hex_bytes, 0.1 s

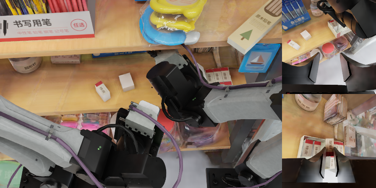R 119 771 517, 17 38 91, 79 -61 11, 19. L -8 744 359, 39 26 88, 90 7 -42, 53. Camera 853, -3 86 51, 100 3 0

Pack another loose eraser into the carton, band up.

7F27FF80580C7F87EFECE7FB8057FC7F080082661E
